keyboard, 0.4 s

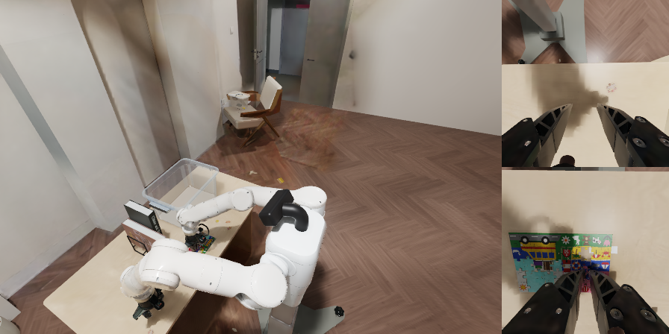R -303 1154 761, 0 100 0, -46 0 -89, 13. L -409 1097 432, 0 100 0, -47 0 -88, 39. Camera 1169, 0 61 79, 100 0 0

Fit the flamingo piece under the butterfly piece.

R> s1 z13
